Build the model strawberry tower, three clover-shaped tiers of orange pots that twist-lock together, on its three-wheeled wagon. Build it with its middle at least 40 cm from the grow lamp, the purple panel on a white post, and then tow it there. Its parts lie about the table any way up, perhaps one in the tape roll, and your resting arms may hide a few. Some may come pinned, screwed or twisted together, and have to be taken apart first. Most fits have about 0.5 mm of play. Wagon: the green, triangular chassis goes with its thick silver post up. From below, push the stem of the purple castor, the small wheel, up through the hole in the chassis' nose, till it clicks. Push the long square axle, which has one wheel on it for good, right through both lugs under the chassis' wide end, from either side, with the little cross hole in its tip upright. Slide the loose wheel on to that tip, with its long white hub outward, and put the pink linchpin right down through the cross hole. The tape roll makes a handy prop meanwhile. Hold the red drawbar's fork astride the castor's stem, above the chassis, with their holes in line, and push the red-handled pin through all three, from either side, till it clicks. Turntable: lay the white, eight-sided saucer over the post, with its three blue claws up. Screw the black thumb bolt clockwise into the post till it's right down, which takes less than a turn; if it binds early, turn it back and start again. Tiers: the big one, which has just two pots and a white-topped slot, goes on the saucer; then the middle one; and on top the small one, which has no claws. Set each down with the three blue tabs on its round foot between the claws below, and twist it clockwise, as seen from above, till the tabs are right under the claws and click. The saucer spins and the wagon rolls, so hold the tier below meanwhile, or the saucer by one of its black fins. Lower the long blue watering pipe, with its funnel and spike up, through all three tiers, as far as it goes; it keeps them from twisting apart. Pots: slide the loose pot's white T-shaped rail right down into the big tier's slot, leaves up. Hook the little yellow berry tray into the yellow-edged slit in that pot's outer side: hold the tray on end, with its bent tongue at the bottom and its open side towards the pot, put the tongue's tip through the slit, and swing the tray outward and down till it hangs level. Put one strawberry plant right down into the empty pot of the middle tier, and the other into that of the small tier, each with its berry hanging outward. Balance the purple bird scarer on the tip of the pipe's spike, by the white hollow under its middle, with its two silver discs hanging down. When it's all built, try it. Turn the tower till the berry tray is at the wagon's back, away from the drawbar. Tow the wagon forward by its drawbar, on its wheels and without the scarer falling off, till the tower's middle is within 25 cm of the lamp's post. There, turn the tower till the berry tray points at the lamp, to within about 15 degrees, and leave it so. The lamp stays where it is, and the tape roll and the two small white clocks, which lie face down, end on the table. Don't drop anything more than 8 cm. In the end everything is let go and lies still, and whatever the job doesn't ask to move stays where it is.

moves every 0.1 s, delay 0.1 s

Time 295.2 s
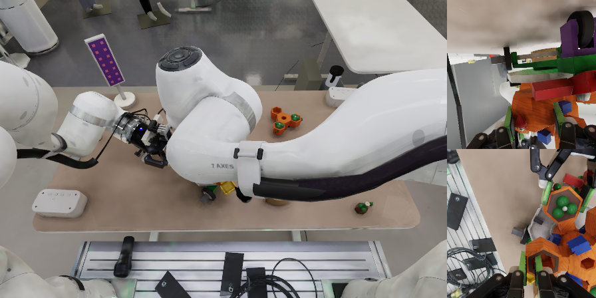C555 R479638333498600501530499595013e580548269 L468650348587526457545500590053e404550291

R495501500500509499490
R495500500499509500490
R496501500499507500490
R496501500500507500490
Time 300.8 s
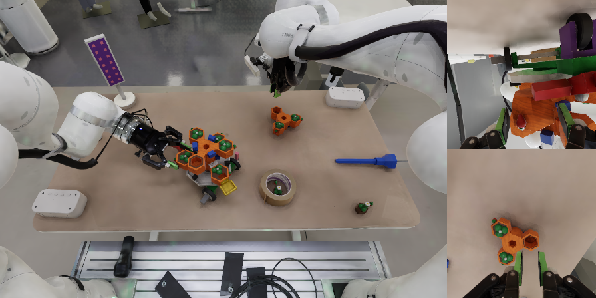C555 R545645411499600499459500591025e585559298 L468650348587525457544500590069e404551291

R509534513501494499500
R503527506
R501523504
R499511501
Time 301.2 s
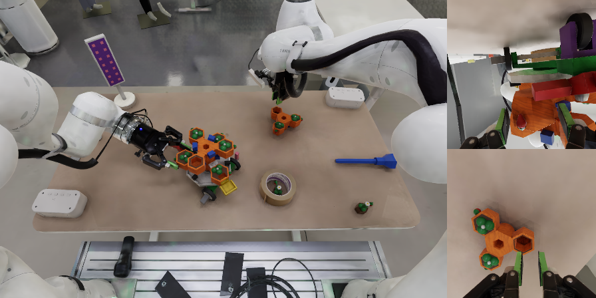C555 R547657414500600500454500589025e584562303 L468650348587525457544500590069e404551291

R498504501
hold
hold
hold
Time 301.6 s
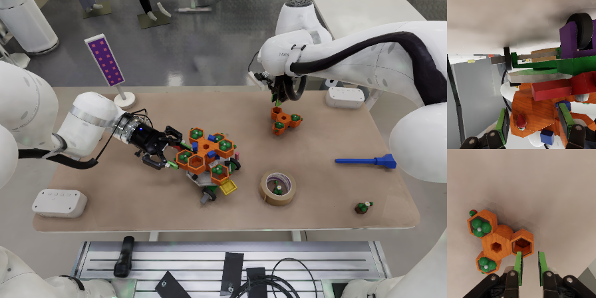C555 R547658414500600500454500589025e584562303 L468650348587525457544500590069e404551291

hold
R500507500500500501500
R500514499
R499512500
R499510500
R499507501
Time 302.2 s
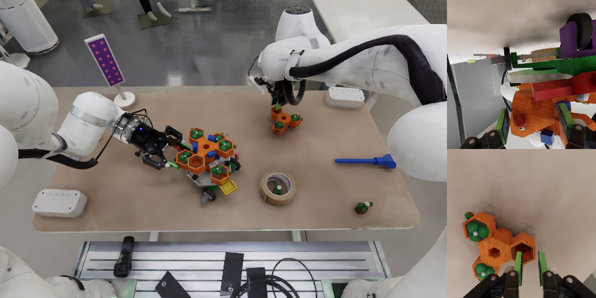C555 R547662414500600500454500589025e584563304 L468650348587525457544500590069e404551291

R499510500
R499510501500500502500
R499505500
R500505501
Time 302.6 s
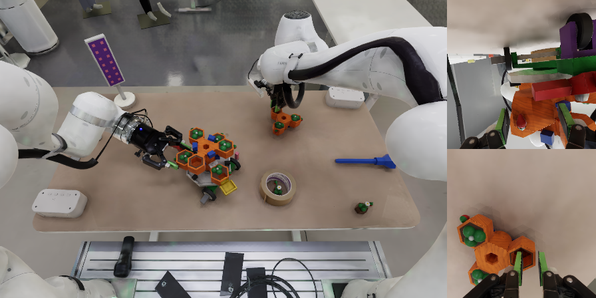C555 R547665414499600500454499589025e584564305 L468650348587525457544500590069e404551291

R498506500
R498508500
R499506501
R500503501
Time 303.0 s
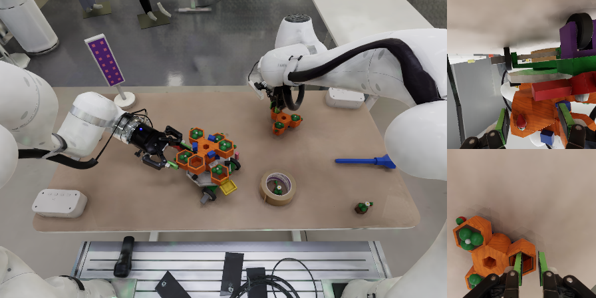C555 R547667414498600500454499589025e584564305 L468650348587525457544500590069e404551291

R499501501
hold
hold
R499500500500500500475
R499500500500500500475
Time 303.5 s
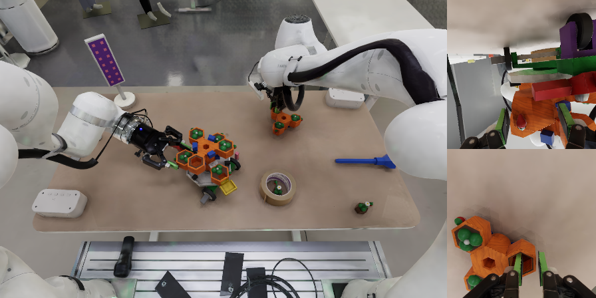C555 R547668414498600500454499589021e584564305 L468650348587525457544500590069e404551291

R499500500500500500479
R500501500500500500489
R500501500500500500489
R500501500500500500489
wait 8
R500485500 L487496506
R500470500 L475492511
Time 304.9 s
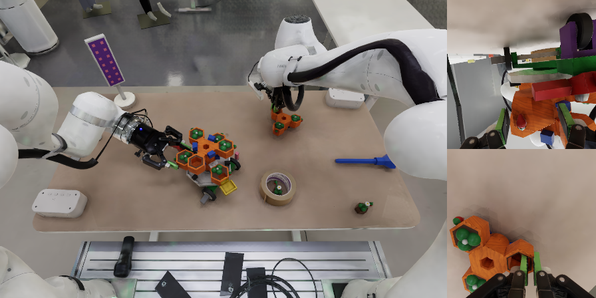C555 R547667414498600500454499589011e584563304 L467650349587525457544500590069e404551292

R493449497 L468489516500501501500
R487440493 L473490515500502502500
R471445488500502500490 L495497506500502502500
R462451485 L510502496
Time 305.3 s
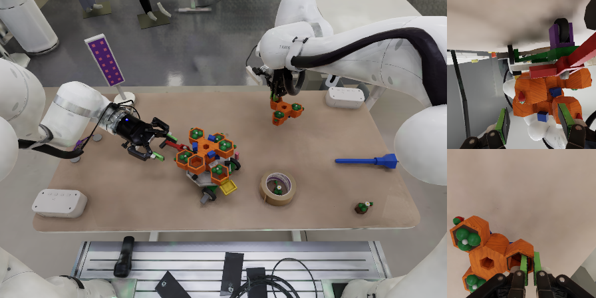C555 R541647412498600500455499589011e583561301 L456646355586527456546500589069e403551293

R456453480499502500490 L513504493
R459452479499503499490 L506501499
R461453477500503499490 L498498502
R459456475500503499490
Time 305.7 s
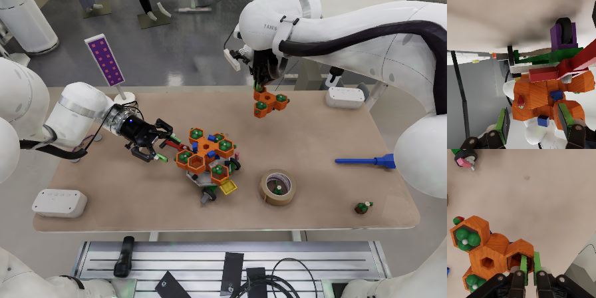C555 R522629404497600500458499591011e579560298 L459648353586527456546500589069e403551293

R458460470500503499490
R459462468500503499490
R458469464500503499490
R458474461500503499490
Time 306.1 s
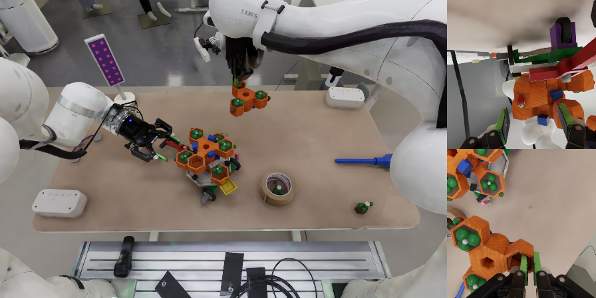C555 R503615391497600499461500592011e574559295 L459647353585527456546500589069e403551293

R459481458500504499490
R460486455501504499490
R465492453501504499490
R470495453501504499490
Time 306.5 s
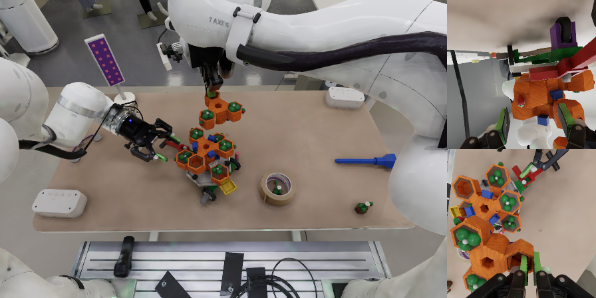C555 R484611372498600499466500594010e570559290 L459647353585527456546500589069e403551293

R483508470
R493519486
R501523499
R502517499
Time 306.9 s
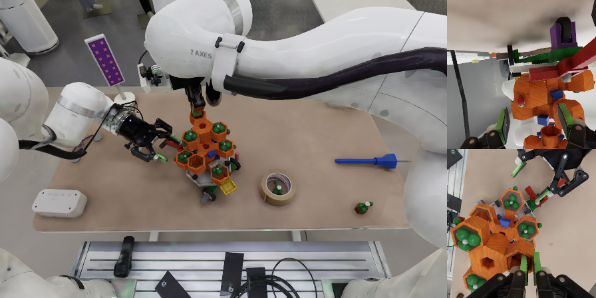C555 R479619365499600499468500595011e570557286 L459647353585527456546500589069e403551293

R502504498
R503497499
R502494500
R502495500
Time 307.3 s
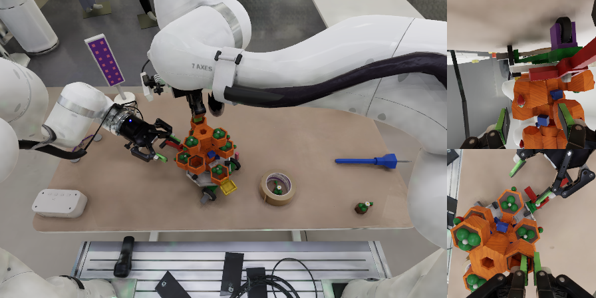C555 R479621364498600500468500595011e570556286 L459647353585527456546500589069e403551293

R502497499
hold
hold
hold
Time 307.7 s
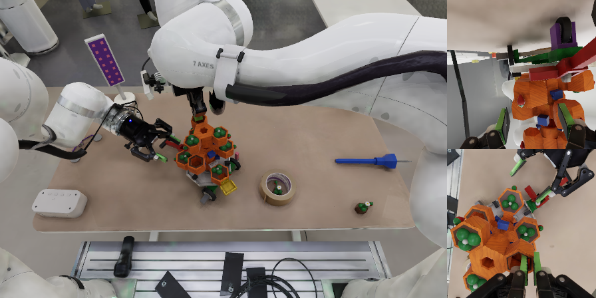C555 R479620364499600500468500595011e570556286 L459647353585527456546500589069e403551293

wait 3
L507502496
L513504492500500499500
L511504493
L508504496
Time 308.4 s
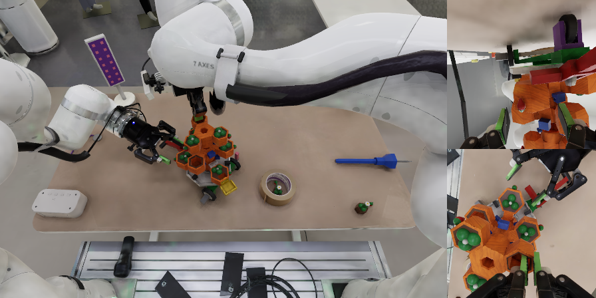C555 R479620364499600500468500595011e571556286 L463649351586526456546500589069e403551292

L506502497
L509503495500501499500
L508503496
L503502499
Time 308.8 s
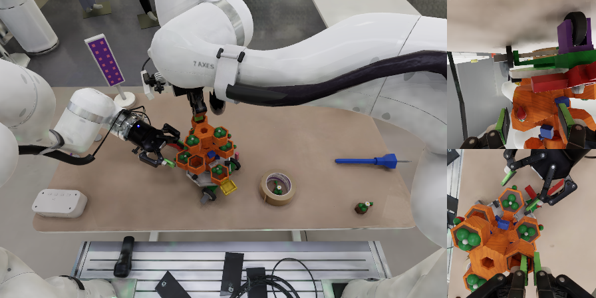C555 R479620364499600500468500595011e571556286 L466649349586526455546500589069e404551292

L503502499
L505502497
L507503496
L506502497
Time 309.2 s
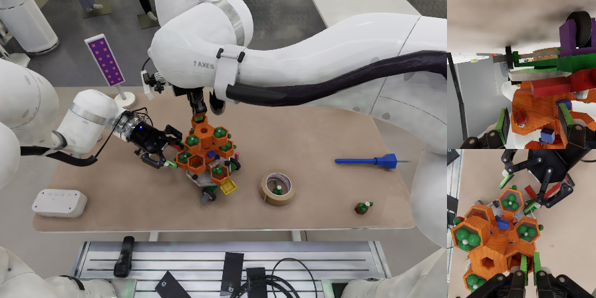C555 R479620364499600500468500595011e571556286 L468650348586526455546500589069e405551292

L503501499
hold
hold
hold
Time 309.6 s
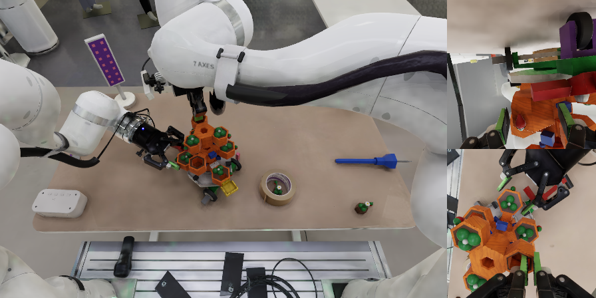C555 R479620364499600500468500595011e571556286 L469650348586526455546500589069e405551292

L499500500500500500460
L499500500500500500460
L500500500500500500460
L500500500500500500460
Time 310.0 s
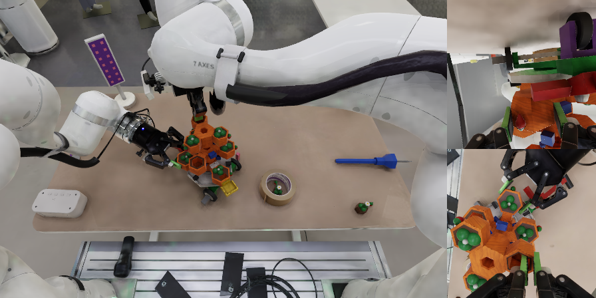C555 R479620364499600500468500595011e571556286 L469650348586526455546500589053e405551292

L500500500500500500460
L500500500500500500460
L500500500500500500460
hold
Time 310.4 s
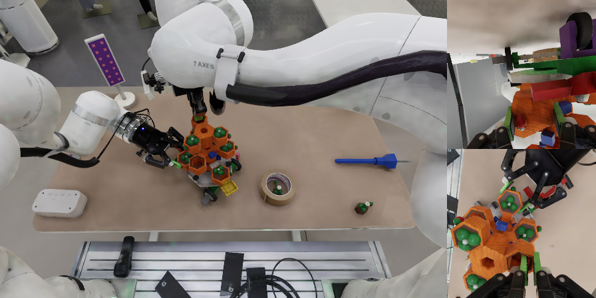C555 R479620364499600500468500595011e571556286 L469650348586526455546500589053e405551292

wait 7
R501503499
R502505498498501499490
R502505498
R501505499
R500506499
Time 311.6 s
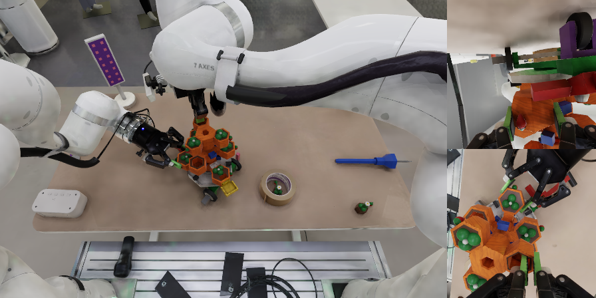C555 R480622364500600499469501595011e571556286 L469650348586526455546500589053e405551292

R499506499499500500490
R499502499
hold
hold
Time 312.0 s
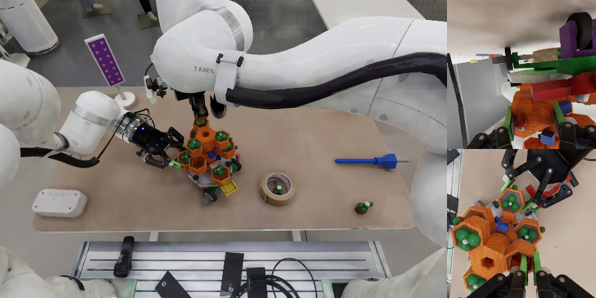C555 R480623363500600498469501595011e571556286 L469650348586526455546500589053e405551292

hold
hold
hold
hold
hold
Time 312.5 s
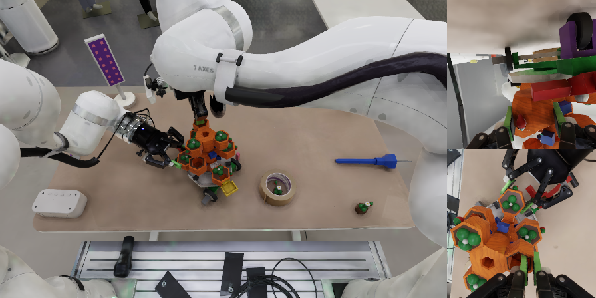C555 R480623363500600498469502595011e571556286 L469650348586526455546500589053e405551292

R502502500500503500490
R503504501499505500490
R504506501500506500490
R504506501500507500490
R503504500501505500490
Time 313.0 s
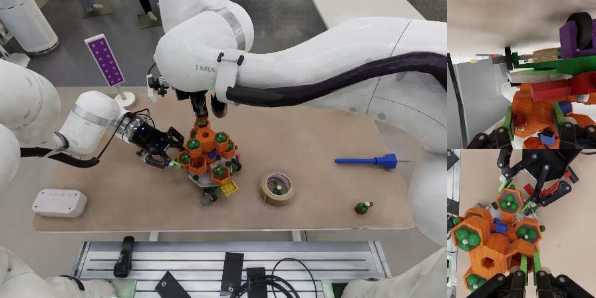C555 R481625364500600497478503597011e571556286 L469650348586526455546500589053e405551292

R503503500500504500490
R503504500500505500490
R502503500500503500490
hold
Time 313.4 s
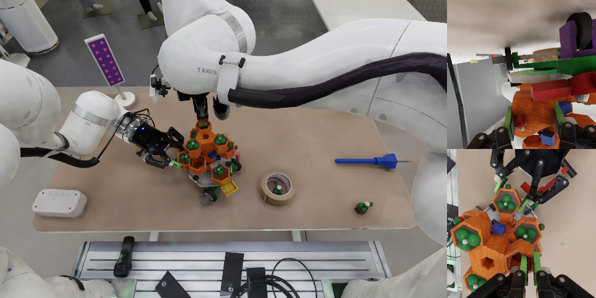C555 R482626364500600497483503599011e571556286 L469651348586526455546500589053e405551292

hold
hold
hold
hold
hold
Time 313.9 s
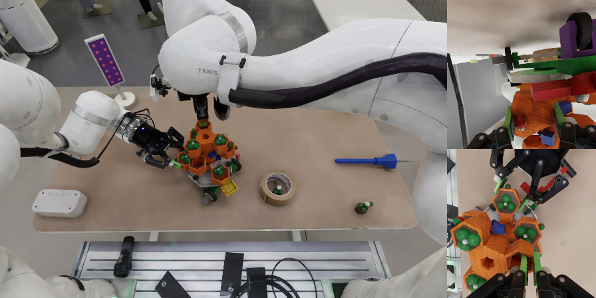C555 R482626364500600497483503599011e572556286 L469651348586526455546500589053e405551292

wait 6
R501502500500502500490
R502502500500504500490
R503502500500505500490
R503502500500505500490
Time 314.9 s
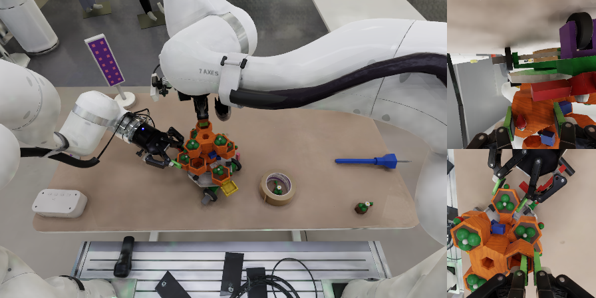C555 R483626364499600498487502599011e572555285 L469651348586526455546500589053e405551292

R504502500500507500490
R504502500500508500490
R505502500499509500490
R505502499499510500490
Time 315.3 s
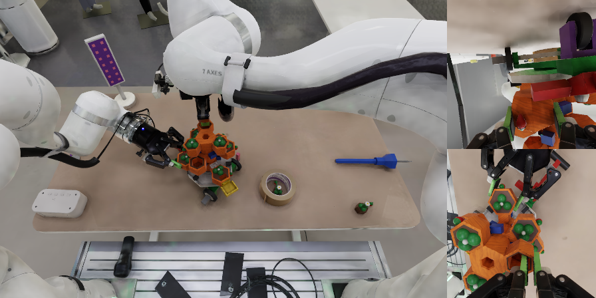C555 R484626364499600498498502600011e573554284 L469651348586526455546500589053e405551292

R506502499500511500490
R506502498500512500490
R506502498500512500490
R506502498499512500490
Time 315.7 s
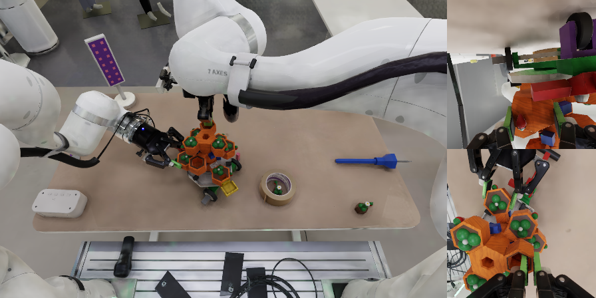C555 R487626364499600498514502599010e575553283 L469651348586526455546500589053e405551292

R506502498499511500490
R505502498499511500490
R505502497500510500490
R505501497500510500490
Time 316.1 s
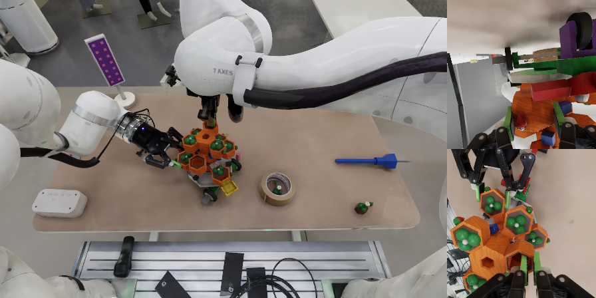C555 R489626363498600498530502596010e576552281 L469651348586526455546500589053e405551292

R504502497500509500490
R504502497499508500490
R503502497499507500490
R503502497499507500490
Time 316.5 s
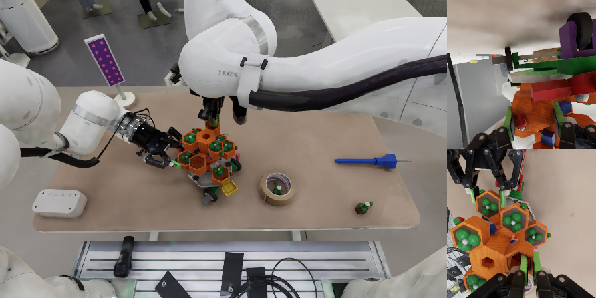C555 R491626363498600498541502591010e577551280 L469650348586526455546500589053e405551292

R503502497500506499490
R502502497500506500490
R502502497500505500490
R502502497499504500490
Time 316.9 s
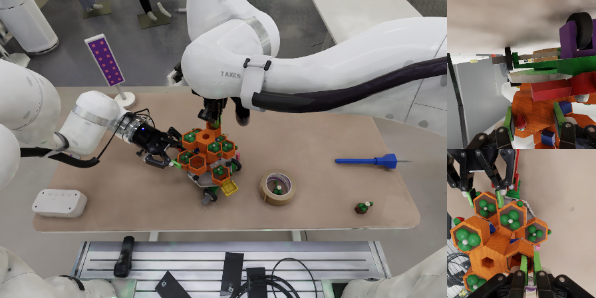C555 R492626362498600499548502588010e578551279 L469650348586526455546500589053e405551292

R501502497499503500490
R501502497499503500490
R501502497499503500490
R501502498
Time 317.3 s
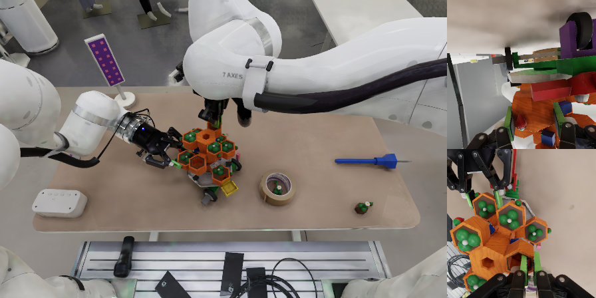C555 R492626362498600499550502586010e578551278 L469650347586526455546500589053e405551292

R500502498
R500502498
R500502498
R500502498
R500502498
R500502498
R500502498
R500502498
R500502498
R500502498
R500502498
R500502498499501499514 L500500500500500500516
R500502498499501499511 L500500500500500500516
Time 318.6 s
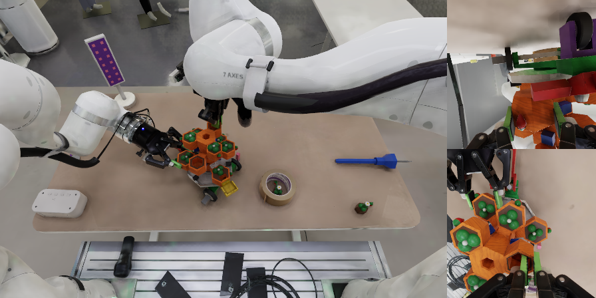C555 R492626362498600499551502586011e578551278 L469650348586526455546500589053e405551292

R500502498499501499511 L500500500500500500516
R499498501 L501500499500500499511
R500496501 L502500498
hold
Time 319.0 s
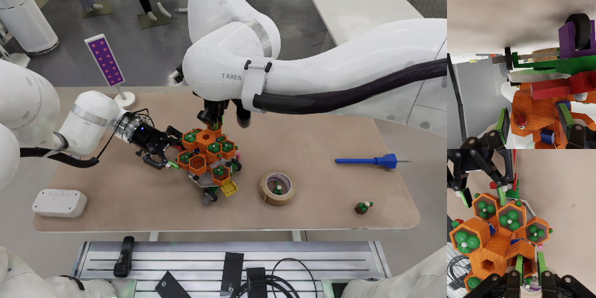C555 R492626361498600498551503586021e578551279 L468650348586525456546500589069e405551292

hold
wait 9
R500484500 L486495507
R501469501 L472491514
R505459512500502500500 L463475517503504502460
